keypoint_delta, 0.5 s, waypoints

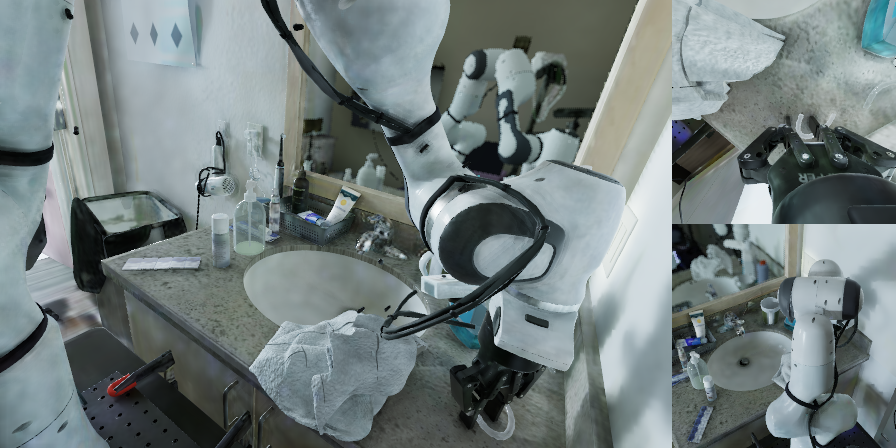R 244 391 313, -2 100 1, 95 1 32, 37. Camera 403, 4 39 92, 99 -11 0

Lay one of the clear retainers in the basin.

R497501500501501496509500500
